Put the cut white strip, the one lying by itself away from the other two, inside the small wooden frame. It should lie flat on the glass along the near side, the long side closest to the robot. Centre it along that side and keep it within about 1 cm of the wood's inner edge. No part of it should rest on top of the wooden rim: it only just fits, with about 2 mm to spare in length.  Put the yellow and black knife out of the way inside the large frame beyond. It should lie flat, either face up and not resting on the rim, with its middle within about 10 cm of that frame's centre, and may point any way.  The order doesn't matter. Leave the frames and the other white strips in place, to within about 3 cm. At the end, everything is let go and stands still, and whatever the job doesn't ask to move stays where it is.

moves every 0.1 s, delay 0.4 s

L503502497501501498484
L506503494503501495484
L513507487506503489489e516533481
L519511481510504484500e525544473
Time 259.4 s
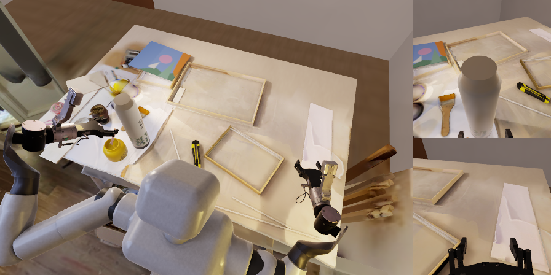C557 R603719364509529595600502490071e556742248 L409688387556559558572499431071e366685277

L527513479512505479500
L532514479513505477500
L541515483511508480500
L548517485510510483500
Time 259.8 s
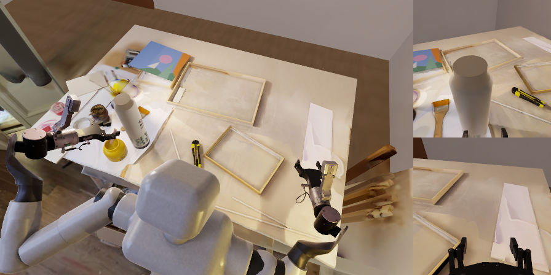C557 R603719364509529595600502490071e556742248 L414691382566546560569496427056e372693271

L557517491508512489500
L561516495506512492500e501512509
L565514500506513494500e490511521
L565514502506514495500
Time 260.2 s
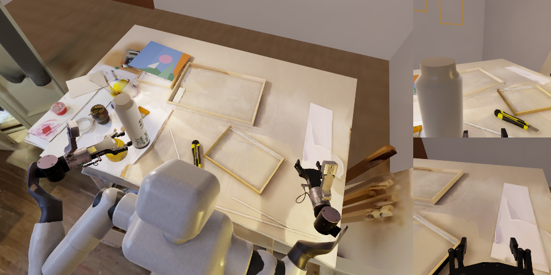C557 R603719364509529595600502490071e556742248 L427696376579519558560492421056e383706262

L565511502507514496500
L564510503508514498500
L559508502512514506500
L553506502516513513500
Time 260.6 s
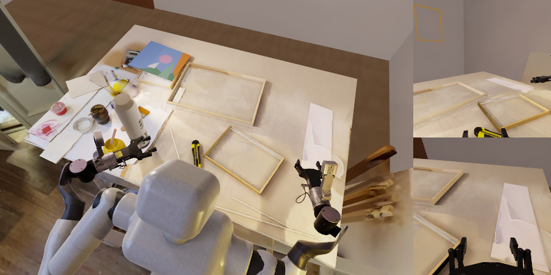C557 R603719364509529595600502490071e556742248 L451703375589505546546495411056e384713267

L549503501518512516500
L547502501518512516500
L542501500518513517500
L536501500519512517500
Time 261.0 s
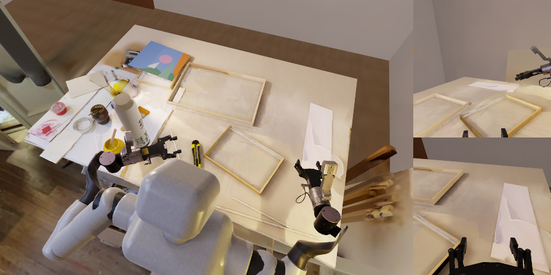C557 R603719364509529595600502490071e556742248 L478708376596506527526514405056e377718290

L527501501517513518500
L520501500514513519500e500462562
L512499502512513520500
L508498501511514521500
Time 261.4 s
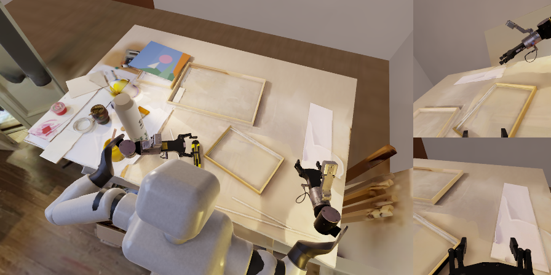C557 R603719364509529595600502490071e556742248 L495709377596524515504542410056e372712317

L507495503511514520500
L509493502510514519500
L508494502510514519500
L507494501510515520500
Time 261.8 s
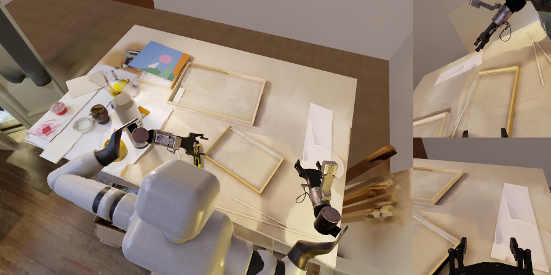C557 R603719364509529595600502490071e556742248 L500711376589546503476552418056e374702338

L505495500509514520500e530460539
L505495500509514520500e520433533
L499498504511514521500
L497498507511514522500
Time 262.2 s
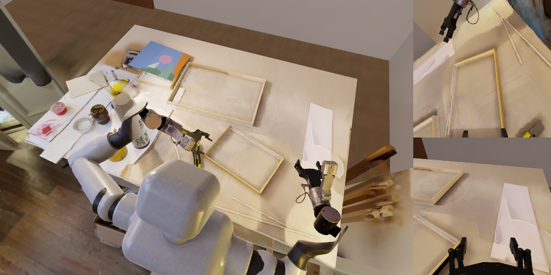C557 R603719364509529595600502490071e556742248 L501712376567574494441548436056e388695358

L496500507511513522500e528417508
L495501510512513522500
L494503510511513522500
L494505510510514522500
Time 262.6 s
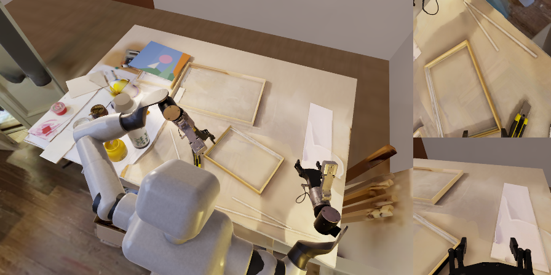C557 R603719364509529595600502490071e556742248 L502712375545589491419536453056e398676368

L489511517508512517500
L486517521505510511500e517482495
L479528527500507502500
L475534533497504495500
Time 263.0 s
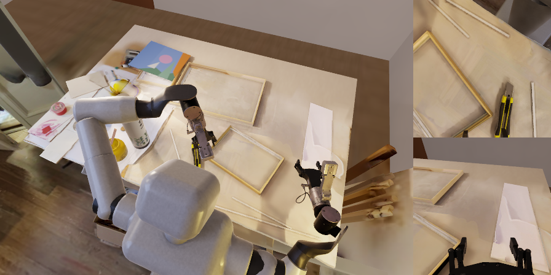C557 R603719364509529595600502490071e556742248 L500714378511599499403511478056e411648369

L475532529495501495500
L480527522496500496500e486508499
L488518514498500497500e494498497
L489510511
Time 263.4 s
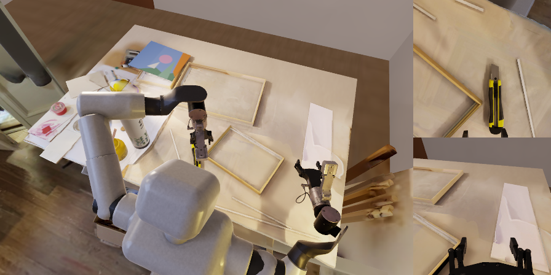C557 R603719364509529595600502490071e556742248 L493723389506600502401507491056e415642367

L496503505
L498501502
hold
hold
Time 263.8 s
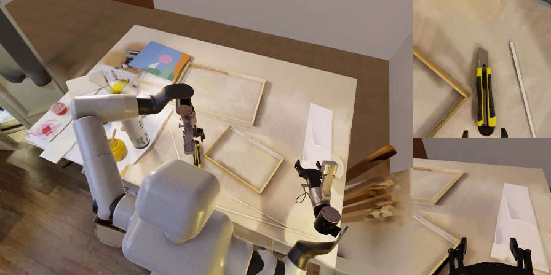C557 R603719364509529595600502490071e556742248 L487731395510599498401510491056e409646368

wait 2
L501504498497501501500
L501506496494501502500
L502512493489500504500
L503516490486500506500e530500508
L503516492488500505500e529499507
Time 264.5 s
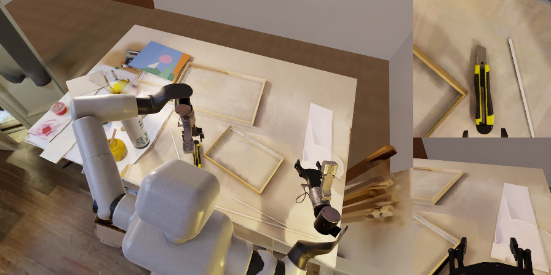C557 R603719364509529595600502490071e556742248 L487731395510599497401510491056e410646368

L501514497492500505500
L500515497496500503500
L501517496
L500515496
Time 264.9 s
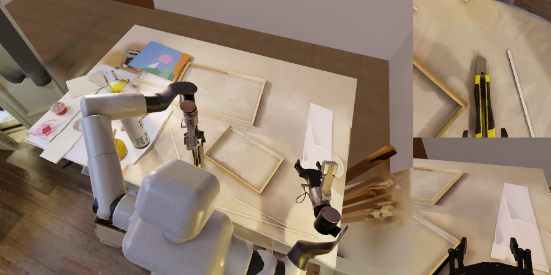C557 R603719364509529595600502490071e556742248 L488737391504598479400502491056e417647371

L500513497
L500507498
L500503499
hold
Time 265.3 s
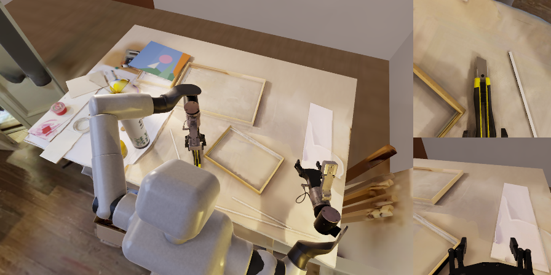C557 R603719364509529595600502490071e556742248 L488742391502597476400500490056e421649372

hold
L501500499500500500494
L501500499500500500494
L500500499500500500487
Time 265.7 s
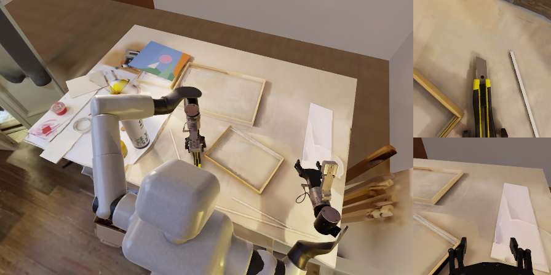C557 R603719364509529595600502490071e556742248 L488744390502597476400500490056e422650372

L500500499500500500487
L500500500500500500487
L500500500500500500487
L500500500500500500487
L500500500500500500487
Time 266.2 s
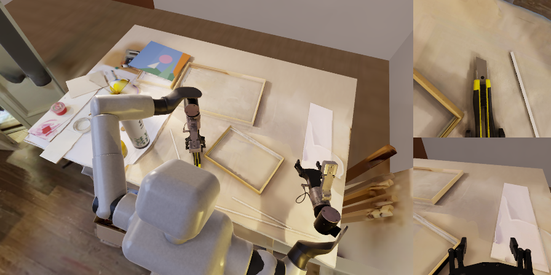C557 R603719364509529595600502490071e556742248 L488744390502597476400500490042e422650372

L500500500500500500494
L500500500500500500494
L500500500500500500494
L500500500500500500504
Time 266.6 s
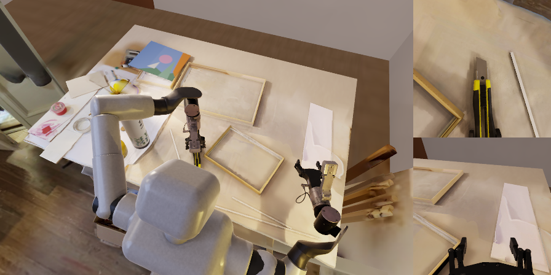C557 R603719364509529595600502490071e556742248 L488744390502597476400500490036e422650372

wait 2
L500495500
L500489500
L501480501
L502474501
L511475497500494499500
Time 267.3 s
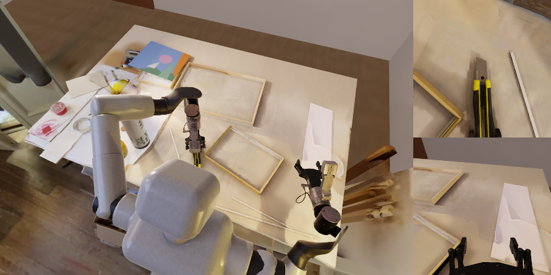C557 R603719364509529595600502490071e556742248 L488744390502597476400499490036e421649372

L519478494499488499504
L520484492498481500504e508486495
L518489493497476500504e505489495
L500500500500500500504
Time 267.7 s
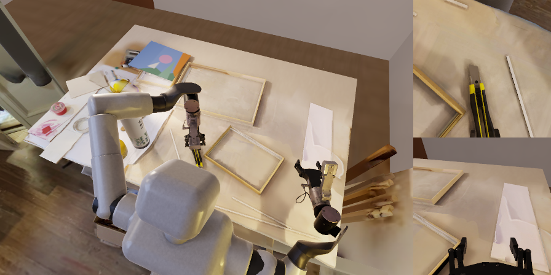C557 R603719364509529595600502490071e556742248 L489736389503597475401500486031e421646371

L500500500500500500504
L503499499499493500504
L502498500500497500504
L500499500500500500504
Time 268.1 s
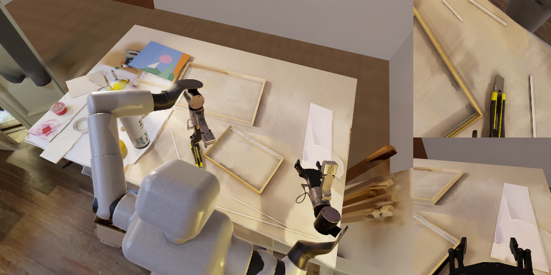C557 R603719364509529595600502490071e556742248 L495732387508596474405500470023e422643370

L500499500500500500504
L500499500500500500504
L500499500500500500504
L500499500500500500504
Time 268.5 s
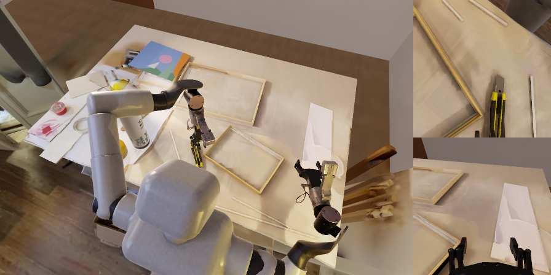C557 R603719364509529595600502490071e556742248 L496732387510596474407499464017e422643370

L500500500500500500504
L500500500500500500504
L500500500500500500504
L500500500500500500504
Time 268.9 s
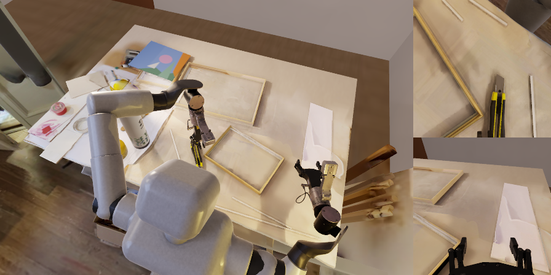C557 R603719364509529595600502490071e556742248 L496731387509596474407499464008e422643370

L500500500500500500504
L500500500500500500504
hold
L497502500500501500540
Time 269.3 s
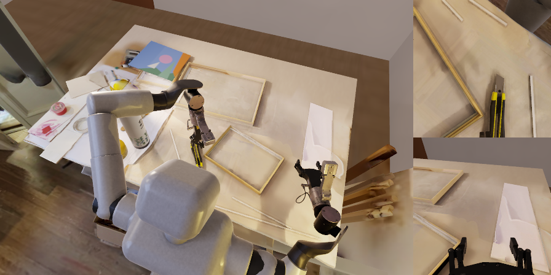C557 R603719364509529595600502490071e556742248 L496731387509596474407499464000e422643370

L494504500500502500540
L492506500501503500540
L492507500501503500521
L491507500500503500508
L491507501500503500500
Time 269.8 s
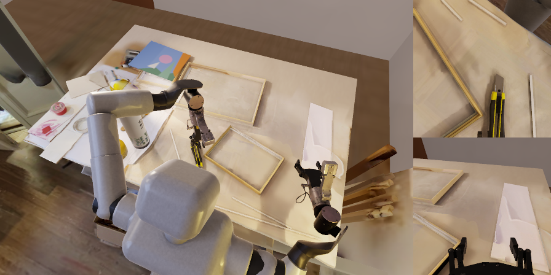C557 R603719364509529595600502490071e556742248 L495732387509596474406499465029e422643370

L491507500500503500500
L491507500501503500500
L493510500
L494512499500502500500
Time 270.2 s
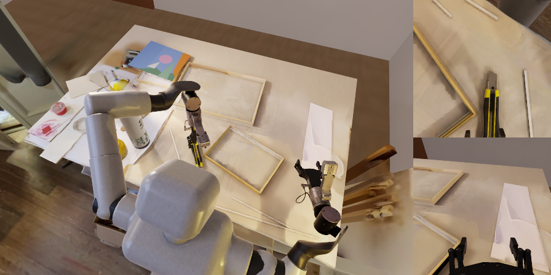C557 R603719364509529595600502490071e556742248 L491734388508596475405500470049e420643370

L497515498
L499516497
L499515497
L500514497
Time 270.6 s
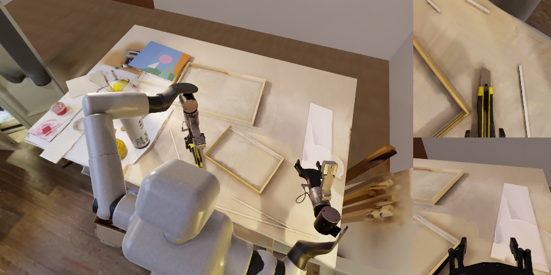C557 R603719364509529595600502490071e556742248 L488738388507597476404500473049e418645370

L500508498
L500504498e499506502
L500501499e498505502
hold
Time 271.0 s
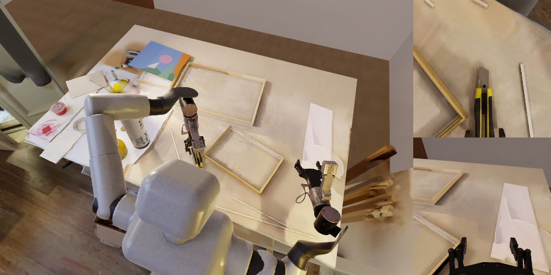C557 R603719364509529595600502490071e556742248 L488742387507597475404500474049e419646371

hold
hold
hold
L500501500500500500490
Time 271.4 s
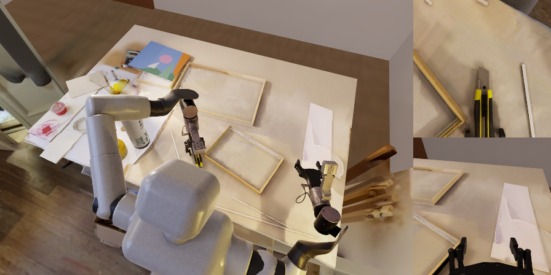C557 R603719364509529595600502490071e556742248 L488744387507597475404500474049e419648371

L500500500500500500490
L500500500500500500481
L500500500500500500481
L500500500500500500481
L500500500500500500481
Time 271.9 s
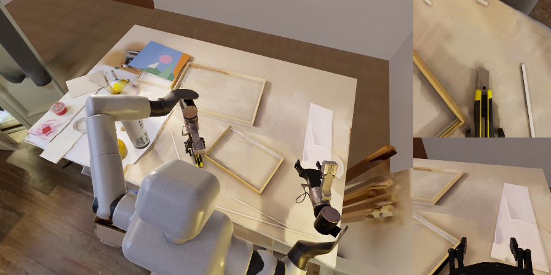C557 R603719364509529595600502490071e556742248 L488744387507597475404500474041e418648371

L500500500500500500490
L500500500500500500490
L500500500500500500490
hold
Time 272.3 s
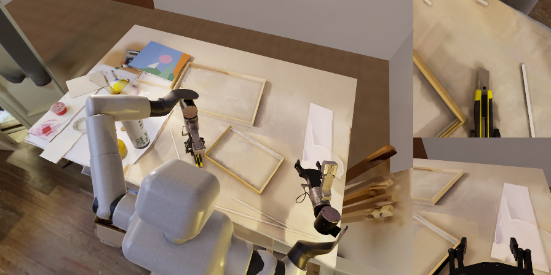C557 R603719364509529595600502490071e556742248 L488744387507597475404500474033e418648371

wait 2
L500495500
L500489500
L501481501
L501476501
L513477509502495499490
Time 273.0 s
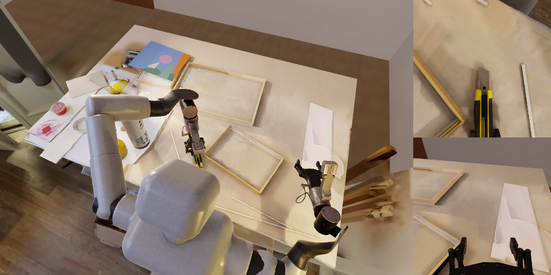C557 R603719364509529595600502490071e556742248 L488744387506597475403500474033e418647371

L524480517504490498490
L532487523508483496490
L536493526510478494490
L539496528510477494490
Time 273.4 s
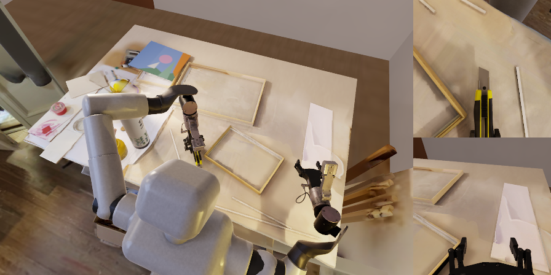C557 R603719364509529595600502490071e556742248 L489737387507597475404500472033e418645370

L542497531510477495490
L543498536510477495490e524512507
L542497540510477495490e526517509
L540497542507476493490
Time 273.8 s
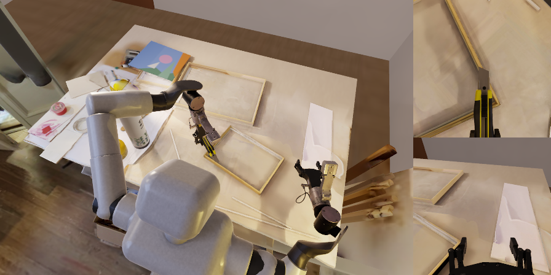C557 R603719364509529595600502490071e556742248 L503733398519598492418511445033e424644370

L538496543504476492490
L535496549504475492490
L534495552504475492490
L529495552504475493490e539530501
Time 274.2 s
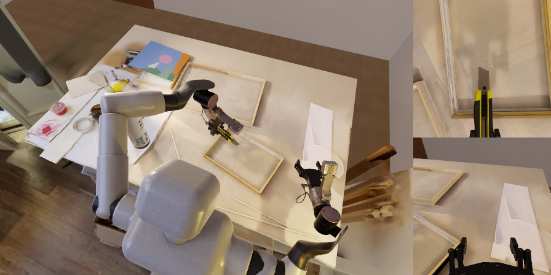C557 R603719364509529595600502490071e556742248 L518732412525596510439524424033e432648372

L524495552504475493490e542532497
L516497545503475491490
L508496542503475491490
L499497534500475489490
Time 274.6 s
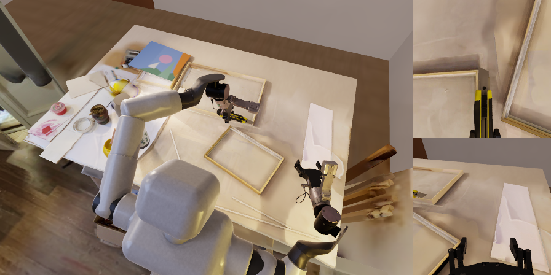C557 R603719364509529595600502490071e556742248 L533729436528592529477536409033e448657373

L494498526498476487490
L487498521497477486490
L483497520497477486490
L478498518496477486490
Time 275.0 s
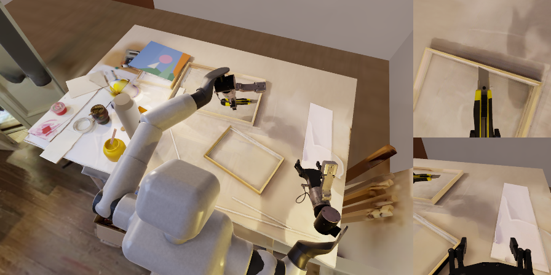C557 R603719364509529595600502490071e556742248 L536727451527587540510539408033e459665372

L476499514496478486490
L473499513497478485490
L472498513497478485490
L475500511496478485490
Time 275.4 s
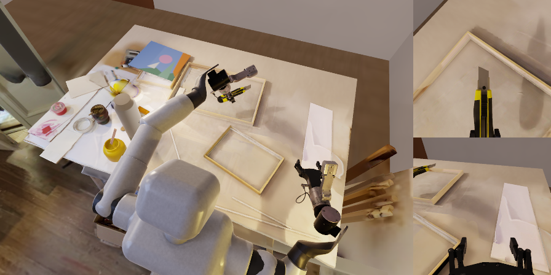C557 R603719364509529595600502490071e556742248 L531726461528583547548530418033e456671373

L477500510496478485490
L482504510497483488490
L483507511498488491490
L492513510499493496490
